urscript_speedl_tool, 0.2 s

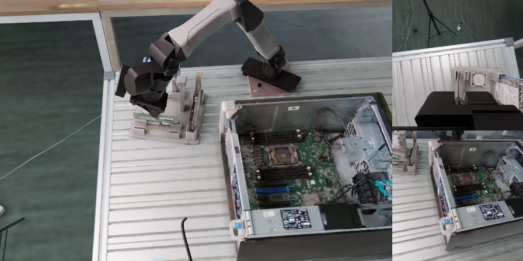R -120 1019 812, -39 92 8, 7 -5 100, 0. Camera 1119, 0 80 59, 100 0 0

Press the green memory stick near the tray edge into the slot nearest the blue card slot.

speedl(in_tool([0.025, 0.009, -0.143, 0.16, 0.13, -0.68]), a=5)
rq_move(255)
